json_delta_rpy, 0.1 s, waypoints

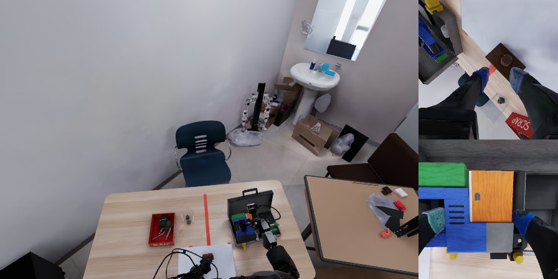R 371 -233 99, 46 6 -89, 14 -99 1, 84. L 202 25 55, 56 -47 -69, -25 69 -68, 28. Camera -103 26 1256, 70 -5 -71, -8 -100 -1

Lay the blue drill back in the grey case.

{"right": {"position": {"x": -1.0, "y": 0.0, "z": -0.3}, "rotation": {"roll": 0.2, "pitch": -0.1, "yaw": 0.5}, "grip": 0.69}, "left": {"position": {"x": -0.6, "y": 0.8, "z": -1.3}, "rotation": {"roll": 0.6, "pitch": 0.1, "yaw": 0.2}}}
